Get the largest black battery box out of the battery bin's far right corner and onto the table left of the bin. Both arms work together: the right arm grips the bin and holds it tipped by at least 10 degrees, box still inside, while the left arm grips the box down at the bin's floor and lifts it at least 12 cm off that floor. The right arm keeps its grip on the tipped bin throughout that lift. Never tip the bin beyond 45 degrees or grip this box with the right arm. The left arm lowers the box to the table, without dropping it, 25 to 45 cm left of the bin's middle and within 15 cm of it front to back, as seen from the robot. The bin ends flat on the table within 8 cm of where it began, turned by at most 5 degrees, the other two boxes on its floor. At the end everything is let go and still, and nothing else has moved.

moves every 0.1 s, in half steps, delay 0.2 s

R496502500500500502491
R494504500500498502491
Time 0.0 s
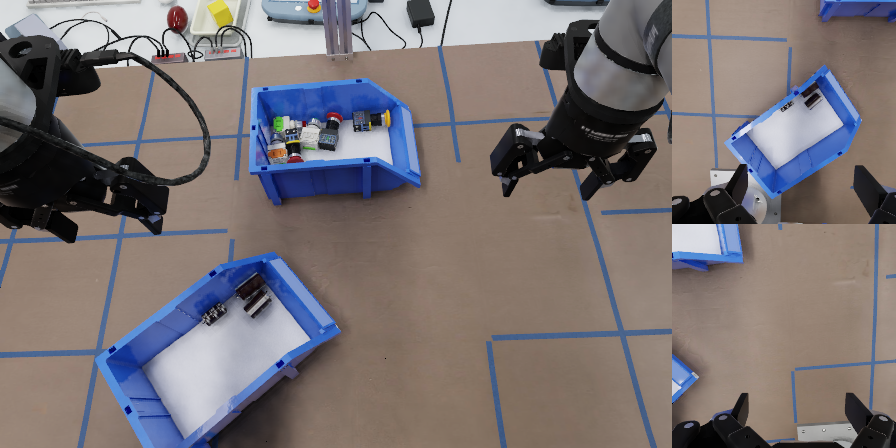C566 R560624312497600491600502492090 L440605293502600496600498507090

R474516500498494510491
R456528498496488516490
R422554498494478530500
R392574496490470540500
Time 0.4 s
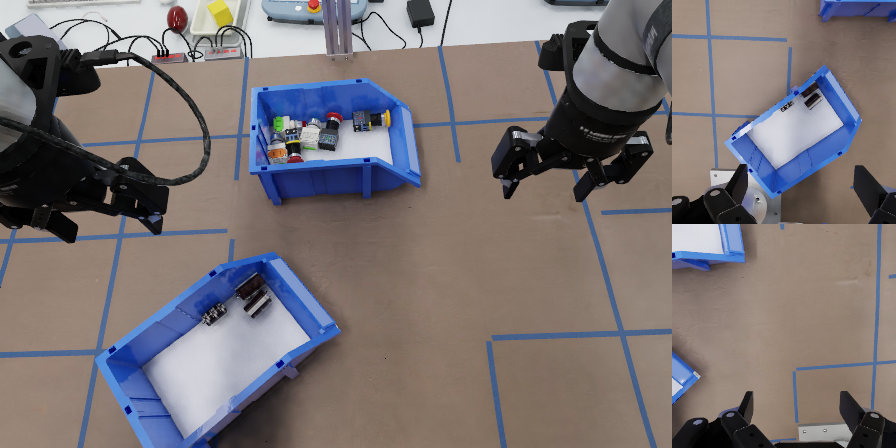C566 R559625312496599490600504493082 L440605293502600496600498507090

R360598492488462552500
R340616490486456560500
R324630482486452566500
R318638476486450570500
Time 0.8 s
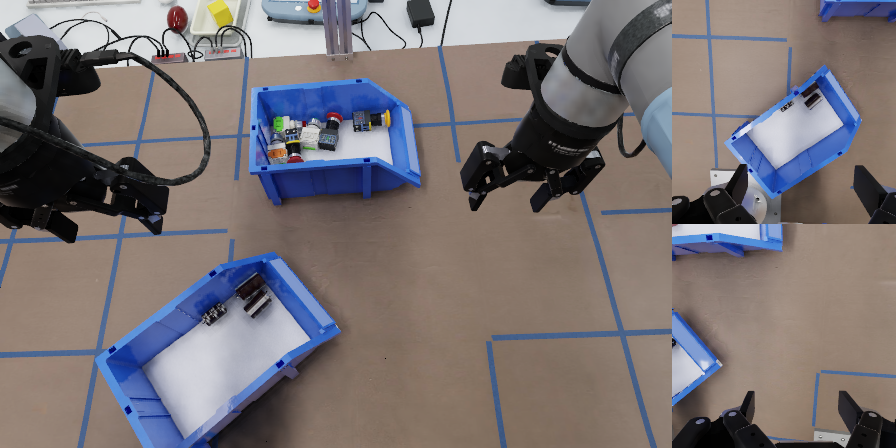C566 R547633312482597485598519504080 L440605293502600496600498507090

R314640468486450570500
R314642462484450572500
R314642458484450570500
R316644456484450570500
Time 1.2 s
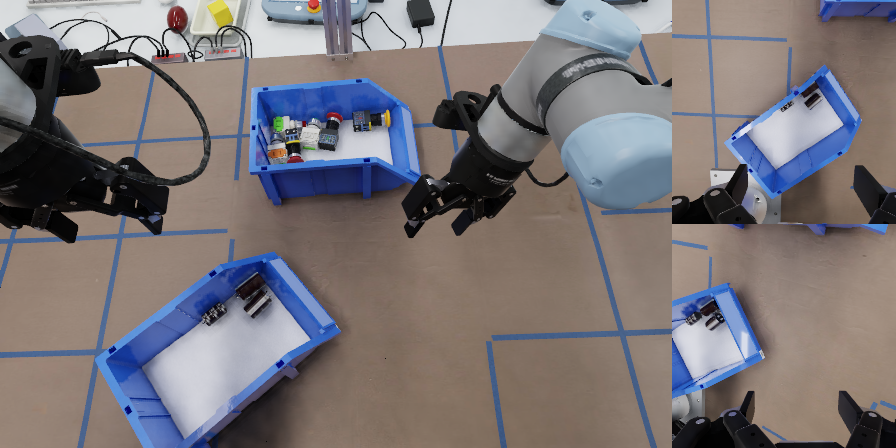C566 R525649309460588473586546521080 L440605293502600496600498507090

R330642456486454566500
R344640456488458560500
R376628458490466548500
R404616460492474538500
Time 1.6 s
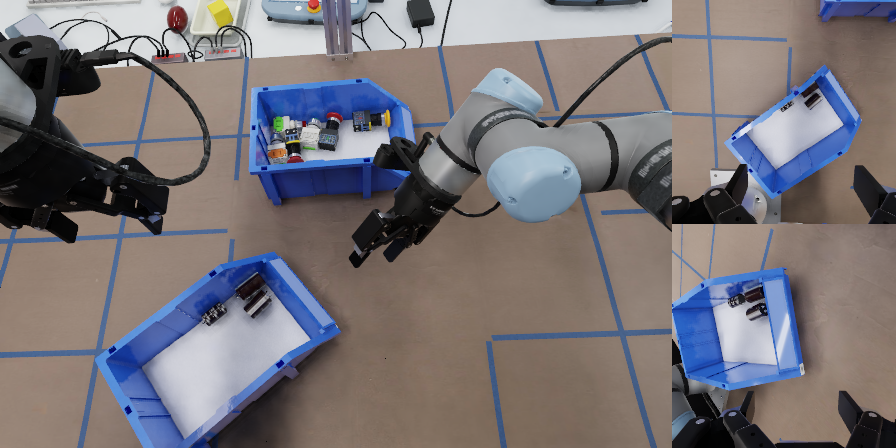C566 R501668304443569456561572534080 L440605293502600496600498507090

R438592468494482524500
R462570474496490516500
R480546482498494508500
R490530488
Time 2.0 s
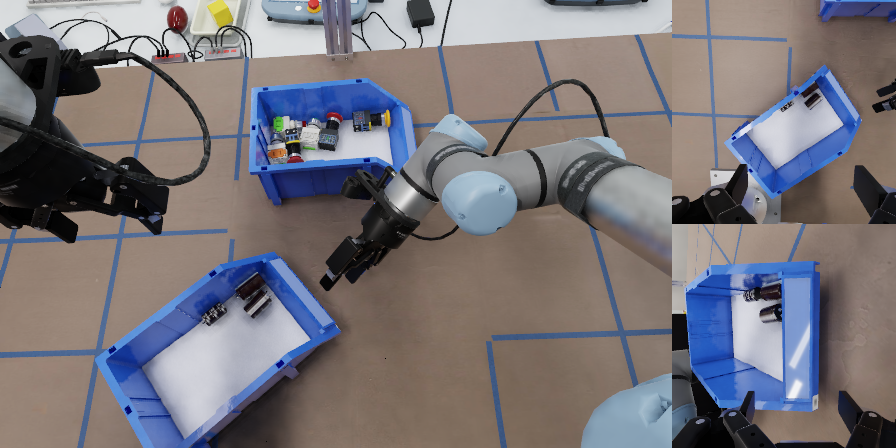C566 R491680300438559448547580537080 L440605293502600496600498507090

R494516492
R496510496
R498506498
hold
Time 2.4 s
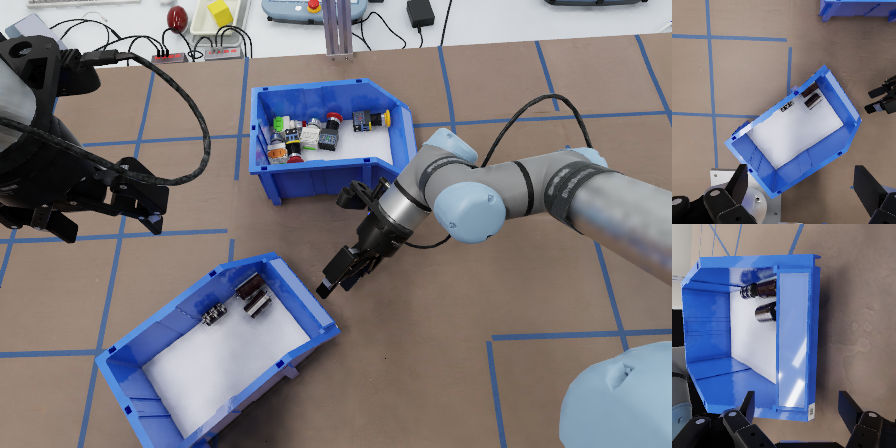C566 R489685298438558447544582537080 L440605293502600496600498507090

hold
hold
hold
hold
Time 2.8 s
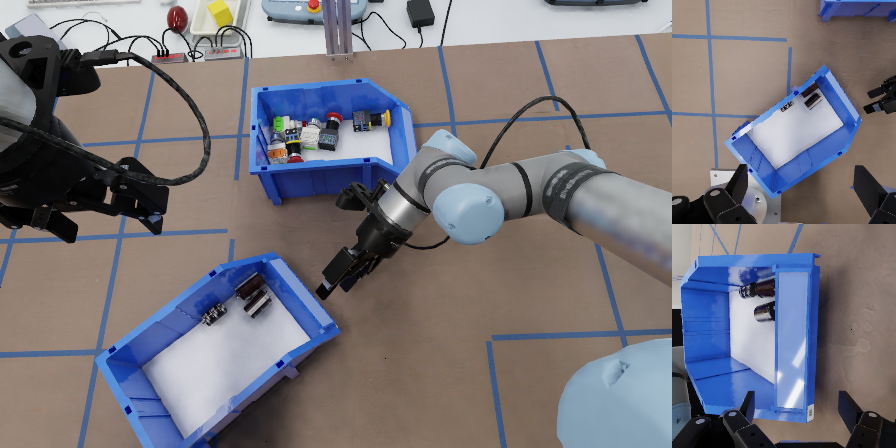C566 R489685298438558447544582537080 L440605293502600496600498507090

hold
R496502496
R494504494
R480516484 L502500502500498500500
R470526474 L502500504502494500500
R458536466 L504504506502490500481
R452544460 L506508510504486502481
R452542460 L510524512506480502481
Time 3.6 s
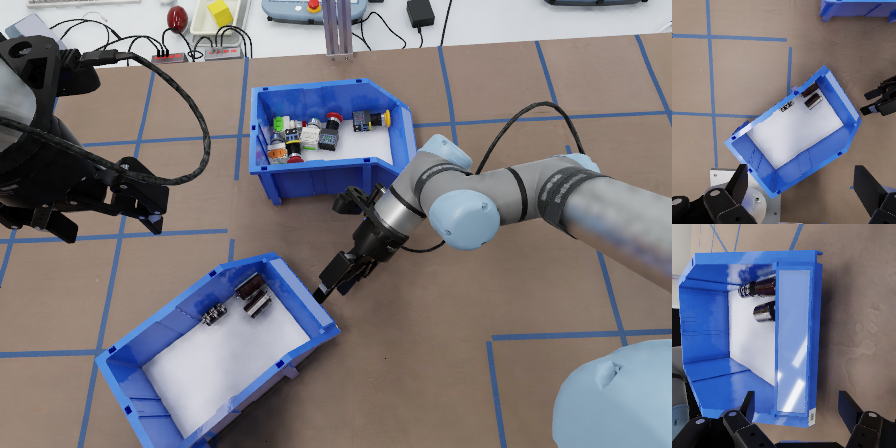C566 R487687297438557447544582537080 L440605294502600496600498508090

R456540462 L512536514506476502490
R468530472500500500460 L514556516508472502487
R478520480500500500460 L514572518508468502500
R488510488500500500460 L516592518510466502500
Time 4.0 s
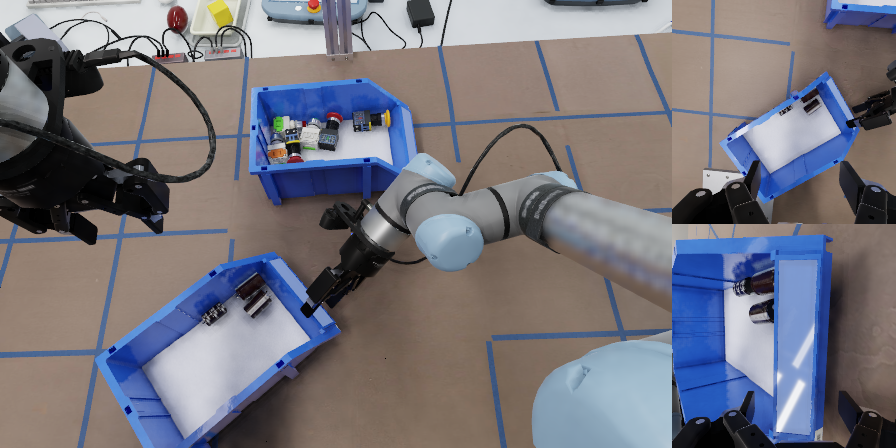C566 R481692291438558447544582537080 L441608295502600498599499517071

R494502494 L516606520510464504500
R496498496500500500460 L516618520510464504500
R498494498500500500460 L516626520510464504500
R498492500500500500460 L516630520510464502500
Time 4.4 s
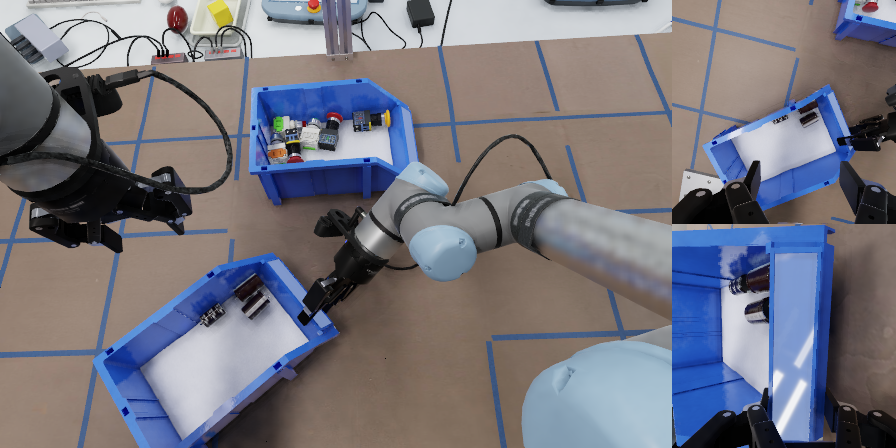C566 R480694290438558447544582538052 L443619298500600502595499531070

R498490500500500500460 L516632520510464502500
R498484502496500496490 L516634520510464502500
R496478504494502494490 L516634520508464502500
R492470508490502488490 L516634518508464504500
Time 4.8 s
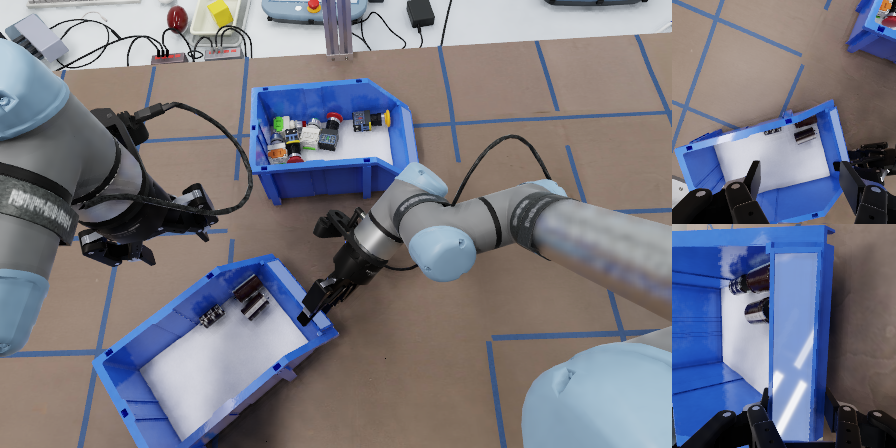C566 R479693290438557446544582537052 L445633300499600506590498543070

R490464512486502484490 L514634518508466504500
R488458514482500480490 L514630516508470502500
R486454516480500476490 L512626514508474502500
R486456516480500476490 L510614510506478502500
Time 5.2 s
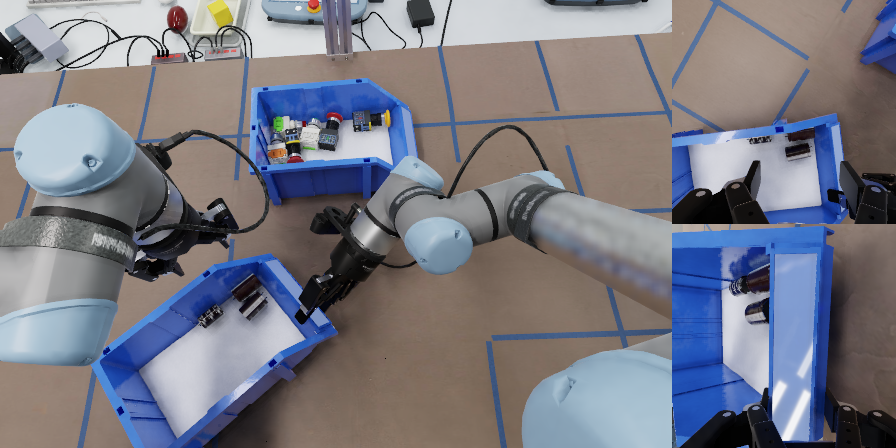C566 R479690290441558444548581533052 L447651303496599510582498557070

R484458516480500476490 L508602508504484502500
R488468512484500480490 L504582504502488502500
R490476510488500486490 L502566502502492500500
R494484506492500490490 L502546500
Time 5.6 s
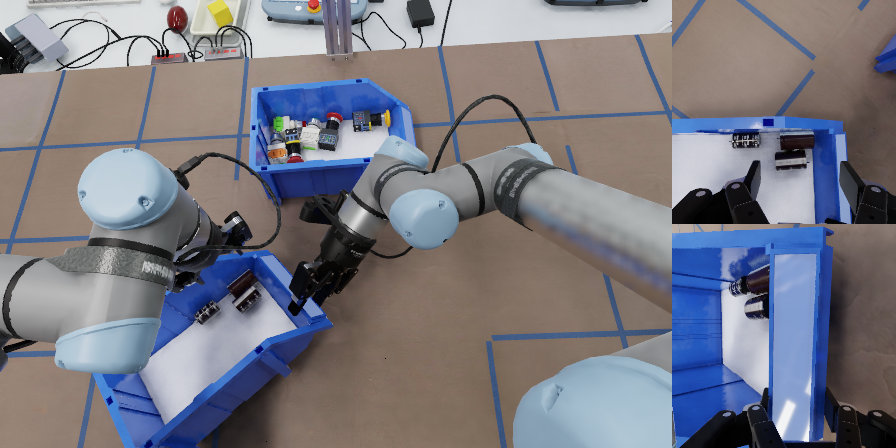C566 R477686292446558440555579527052 L448663304495599512577497563070

R496490504494500494490 L500530500
R498494502 L500518500
L500510500
L500506500
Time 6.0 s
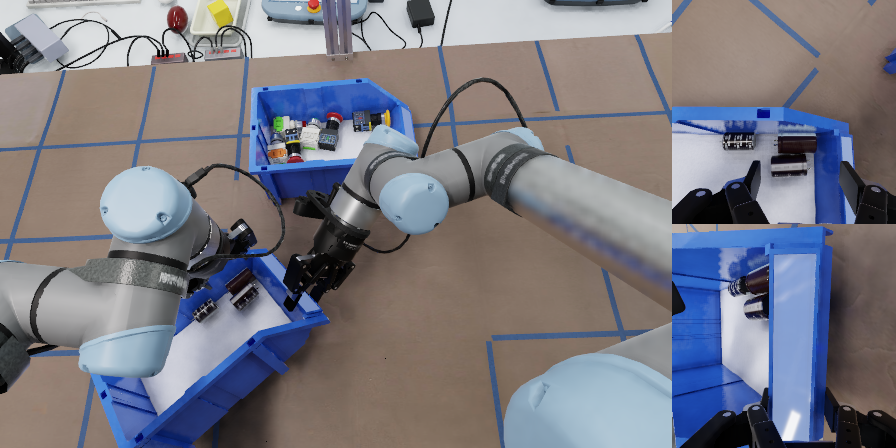C566 R476683293449558437559577524052 L448669305494599512576496565070

hold
hold
hold
hold
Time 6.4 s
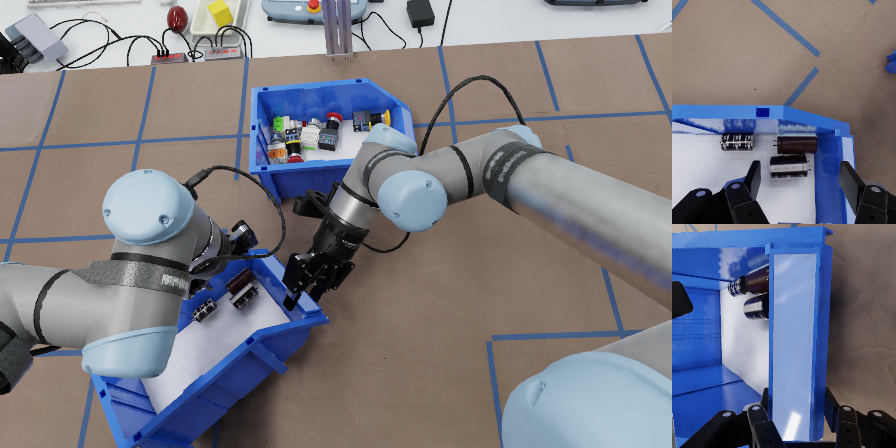C566 R476683293449558437559577523052 L448670305494599512575496565070

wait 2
L500506500
L500512502
L498536506
L498556508
L496574510498500500500
L496584512
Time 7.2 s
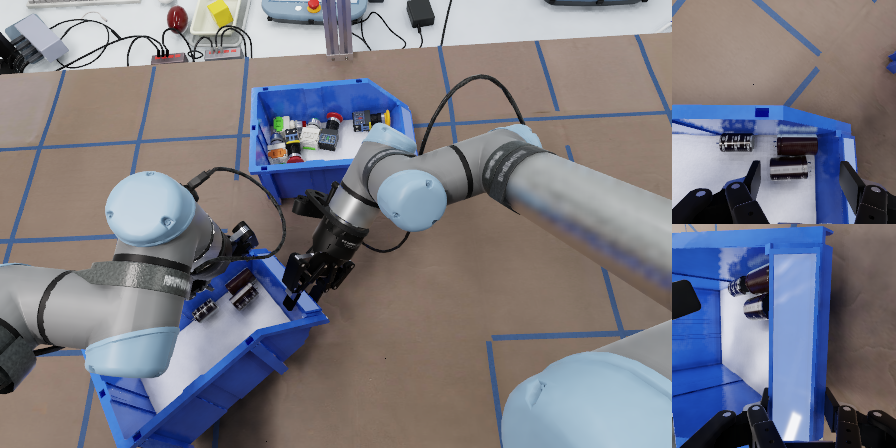C566 R476683293449558437559577523052 L448672305494599512575496566070

L496582510
L496576506
L496564500
L494554492498498500500
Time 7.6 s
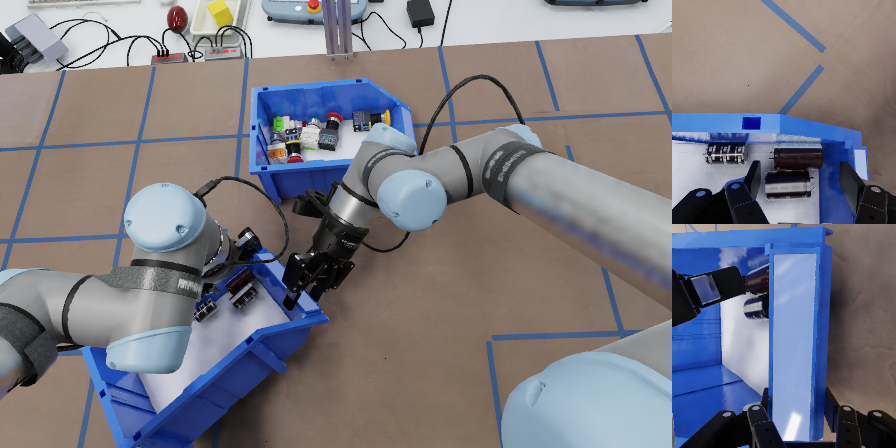C566 R476683293449558437559577523052 L448681306494599511575497566070

L494546488
L494542484
L494534486
L496526488
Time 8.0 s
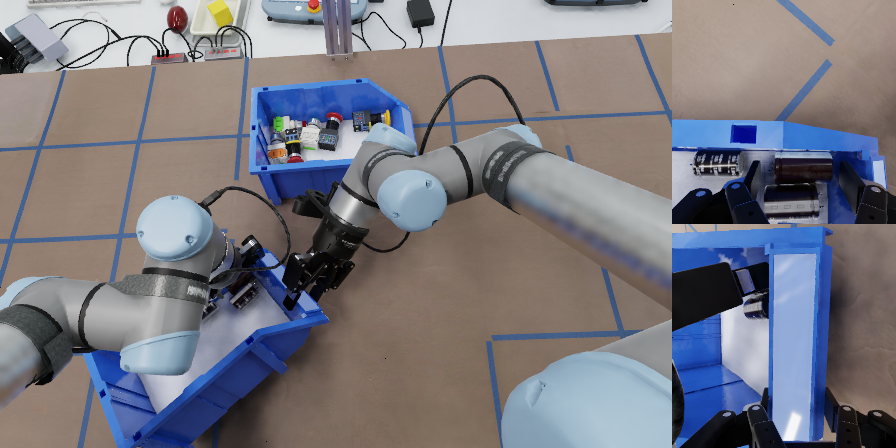C566 R476683293449558437559577523052 L447688306494599511575497566070

L498516492500500500460
L498508494500500500460
L500504496500500500460
L500500498
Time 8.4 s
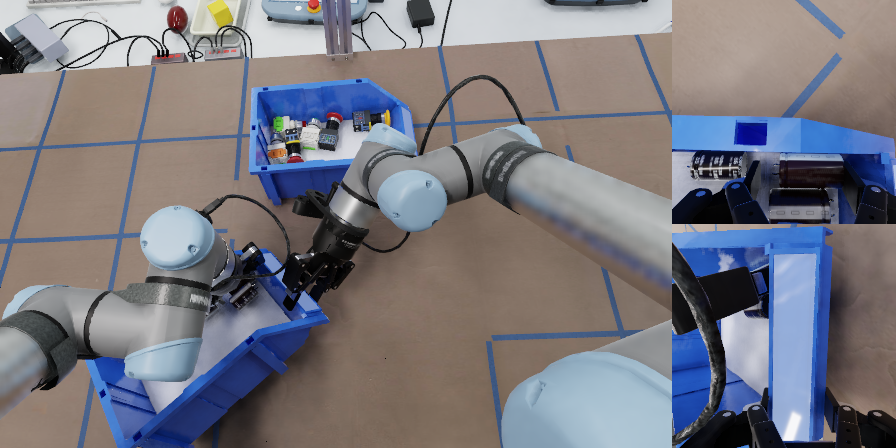C566 R476683293449558437559577523052 L447692304494599511575497566070

L500500500500500500460
L500498500500500500460
L500498500500500500460
L500498502500500500460
